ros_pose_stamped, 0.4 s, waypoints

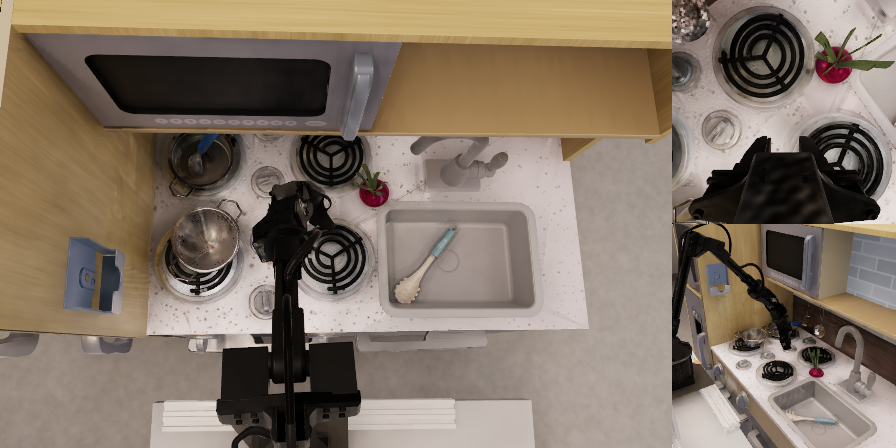R 350 -17 139, 28 -18 -94, -58 -82 -2, 27. Camera 149 2 917, 22 -7 -97, -1 -100 7
pose: {position: {x: 0.3503, y: -0.0171, z: 0.1394}, orientation: {x: 0.939, y: -0.300, z: 0.164, w: 0.041}}
gripper: {position: 0.0271}

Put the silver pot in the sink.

pose: {position: {x: 0.4059, y: 0.1130, z: 0.1492}, orientation: {x: 0.935, y: -0.250, z: 0.247, w: 0.056}}
gripper: {position: 0.0286}
